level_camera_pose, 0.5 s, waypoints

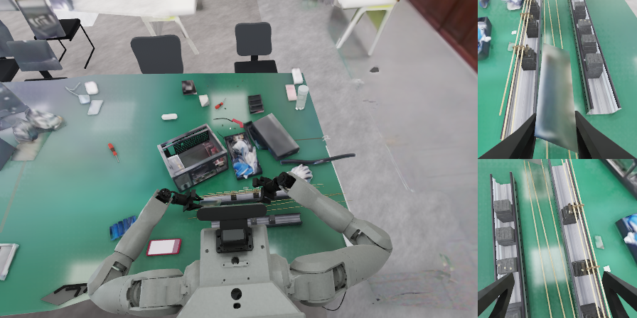R 79 1197 586, -60 80 8, 9 -3 100, 89. L -227 1247 552, 83 56 4, 5 1 -100, 38. Camera 1382, -2 83 56, 100 2 0
R520799396440580508509497600089 L443812388583556504505501400038

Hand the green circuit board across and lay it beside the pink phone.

R539801396430570514519499598090 L405816382583556504505500400000
